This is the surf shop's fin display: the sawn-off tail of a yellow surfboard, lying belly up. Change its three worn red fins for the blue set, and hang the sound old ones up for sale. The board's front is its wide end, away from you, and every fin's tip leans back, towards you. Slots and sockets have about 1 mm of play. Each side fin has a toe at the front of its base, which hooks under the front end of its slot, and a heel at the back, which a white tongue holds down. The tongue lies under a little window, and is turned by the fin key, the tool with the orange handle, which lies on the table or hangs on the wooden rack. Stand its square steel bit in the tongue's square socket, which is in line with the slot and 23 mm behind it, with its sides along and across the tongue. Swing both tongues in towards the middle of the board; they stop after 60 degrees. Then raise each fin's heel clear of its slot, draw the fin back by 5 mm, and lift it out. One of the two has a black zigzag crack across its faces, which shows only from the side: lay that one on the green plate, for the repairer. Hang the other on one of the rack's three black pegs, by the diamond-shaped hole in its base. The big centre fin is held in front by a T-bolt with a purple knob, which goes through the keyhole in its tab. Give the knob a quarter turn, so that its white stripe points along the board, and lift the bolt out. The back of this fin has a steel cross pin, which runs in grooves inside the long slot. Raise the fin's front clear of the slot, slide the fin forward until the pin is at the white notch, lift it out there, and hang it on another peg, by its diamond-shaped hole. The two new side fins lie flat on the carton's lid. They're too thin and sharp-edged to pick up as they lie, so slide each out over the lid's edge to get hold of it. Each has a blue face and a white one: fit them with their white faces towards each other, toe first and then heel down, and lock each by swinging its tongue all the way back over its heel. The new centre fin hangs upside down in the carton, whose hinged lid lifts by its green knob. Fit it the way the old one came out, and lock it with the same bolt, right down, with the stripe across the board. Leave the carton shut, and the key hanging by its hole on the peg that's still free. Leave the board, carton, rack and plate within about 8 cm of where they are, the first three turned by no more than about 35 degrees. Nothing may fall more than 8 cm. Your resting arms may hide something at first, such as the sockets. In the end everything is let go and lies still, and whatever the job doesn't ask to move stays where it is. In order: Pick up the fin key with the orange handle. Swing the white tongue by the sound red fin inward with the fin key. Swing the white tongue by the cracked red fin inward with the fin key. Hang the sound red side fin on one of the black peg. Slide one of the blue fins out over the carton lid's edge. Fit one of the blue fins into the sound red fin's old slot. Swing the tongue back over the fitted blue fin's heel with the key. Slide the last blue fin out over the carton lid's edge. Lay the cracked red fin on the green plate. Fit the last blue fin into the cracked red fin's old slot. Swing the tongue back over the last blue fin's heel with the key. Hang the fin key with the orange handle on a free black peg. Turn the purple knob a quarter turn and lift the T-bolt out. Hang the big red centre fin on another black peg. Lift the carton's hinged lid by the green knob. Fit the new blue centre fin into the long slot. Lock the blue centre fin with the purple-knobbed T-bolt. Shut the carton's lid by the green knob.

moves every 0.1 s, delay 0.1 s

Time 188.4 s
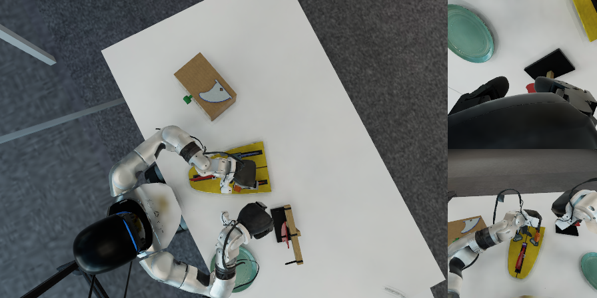C588 R527713200516591462552525582030e499702157 L515733229483588455594501466041e460709266

L502497497502501498500
L502497498502501498500
L502497498502502497500
L502497498502502497500
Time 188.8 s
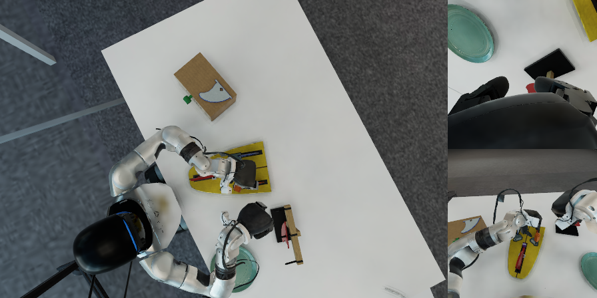C588 R527713200516591462552525582030e499702157 L515733229483588455594501466041e460709266

L502497498502501497500
L502497499
L502497499
L502497498
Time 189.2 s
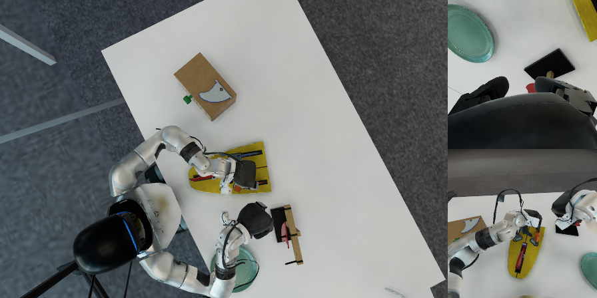C588 R527713200516591462552525582030e499702157 L515733229483588456594501466041e460709266

L502497498
L502497498
L502497498502502498500
L502497498502502498500
